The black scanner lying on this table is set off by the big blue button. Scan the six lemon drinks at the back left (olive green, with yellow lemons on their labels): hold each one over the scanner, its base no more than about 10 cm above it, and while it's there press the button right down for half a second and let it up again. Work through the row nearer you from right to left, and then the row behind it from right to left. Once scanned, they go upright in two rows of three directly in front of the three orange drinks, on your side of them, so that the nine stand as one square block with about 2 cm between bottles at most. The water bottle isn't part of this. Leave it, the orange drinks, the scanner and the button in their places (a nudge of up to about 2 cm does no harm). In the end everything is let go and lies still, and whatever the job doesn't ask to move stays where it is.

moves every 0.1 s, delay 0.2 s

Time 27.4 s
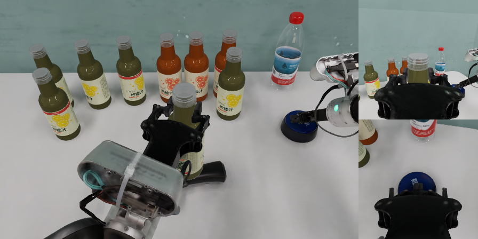C547 R574638374491577564401500485000e611589259 L503583333532500595405500532036e413594230

R499508496e505497498
R500509495e506497497
R501511494
R500508495
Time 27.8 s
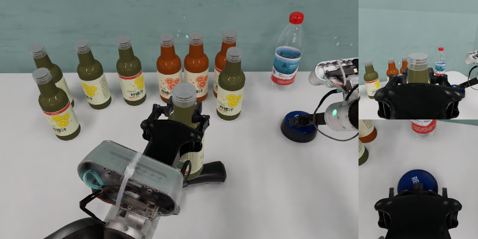C547 R574640374490576564401500485000e612589259 L503583333532500595405500532036e413594230

R500508495
R500508495
R500508495
R500508495
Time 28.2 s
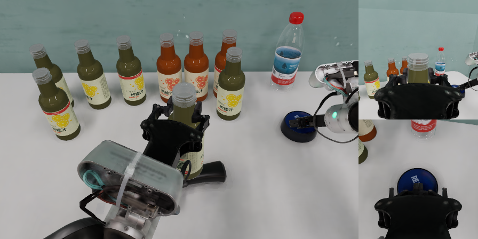C547 R574640374490576565401500485000e612588259 L503583333532500595405500532036e413594231

R500508495
R500508495
R500508495
R500508495
R500508495
R500508495
R500495498
R499482501
R499483503 L501500510
R499491504 L503501520
L503503530
Re505495501 L504504534
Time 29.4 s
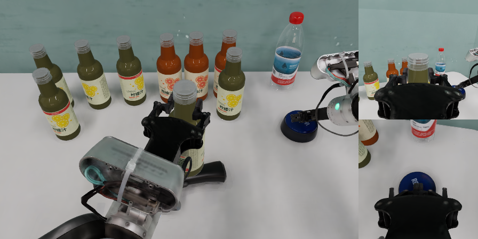C547 R574636374491577564401500485000e613587260 L503583337532500595405500532036e415595233

Re505494501 L503503537
R502500500 L503504537
L503506536500499500490
L503507536
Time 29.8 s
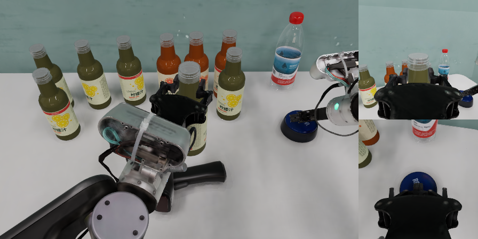C547 R574636374490577563401500484000e613586260 L505584350532500595405499532036e420596241

L503509536500498500490
L502510536e520502517
L504512535
Re504495501 L503513535499498500490
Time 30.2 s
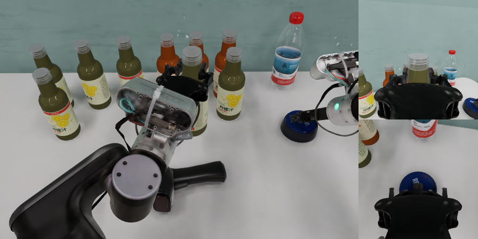C547 R574636374490577563401500485000e614586260 L507587364530500595405499530036e427596249

Re505494501 L503515534
L504516533
L503520531500499500490
L504522529
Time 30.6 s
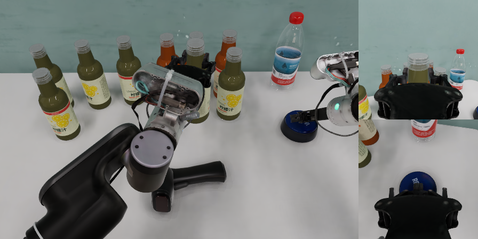C547 R574636374490577563401500485000e614585261 L509592378529500596404500529036e435596256

L503516517
L502515514
L503515514500499500490
L503516513
